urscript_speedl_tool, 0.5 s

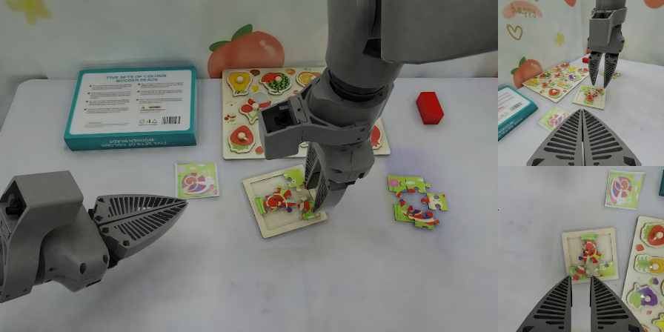R 116 543 299, 1 100 0, -21 0 98, 33. L -81 485 244, 72 48 51, 58 0 -82, 0. Camera 584, 2 84 54, 100 -3 0

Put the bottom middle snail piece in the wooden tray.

speedl(in_tool([-0.054, -0.019, -0.002, 0.01, 0.00, 0.14]), a=5) # right
rq_move(181) # right
speedl(in_tool([0.000, 0.000, 0.000, 0.00, 0.00, 0.00]), a=5) # left
rq_move(255) # left
